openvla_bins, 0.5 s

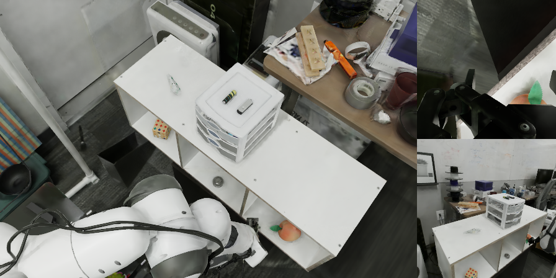R 174 361 1277, 38 29 88, 8 -96 28, 88. Camera 1333, 0 -46 -89

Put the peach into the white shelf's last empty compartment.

128 128 128 128 128 128 255
